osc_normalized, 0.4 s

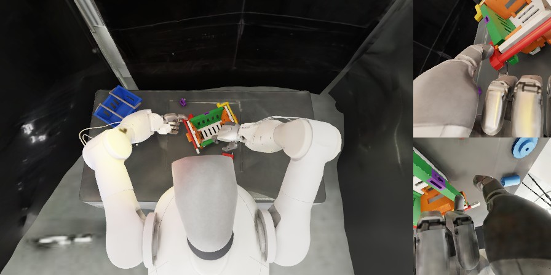R 374 -70 128, -9 18 -98, -72 -69 -6, 29, tips -49 -74 198, -45 -111 198, -25 -77 96, -5 -80 91, 13 -87 82. L 523 90 91, 12 -98 -17, -6 16 -98, 15, tips -42 83 193, -42 107 193, -25 77 98, -4 79 93, 14 85 83. Camera 47 2 1210, 32 -1 -95, -3 -100 0

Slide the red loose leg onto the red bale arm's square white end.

[-0.150, -0.203, -0.267, -0.200, -0.325, 0.649, 0.33, 0.000, 0.000, 0.000, 0.000, 0.000, 0.000, 0.000, 0.000, 0.000, 0.000, 0.000, 0.000, 0.000, 0.000, 0.000, 0.000, 0.000, 0.000, 0.000, 0.000, 0.000, 1.00, 0.000, 0.000, 0.000, 0.000, 0.000, 0.000, 0.000, 0.000, 0.000, 0.000, 0.000, 0.000, 0.000, 0.000, 0.000]
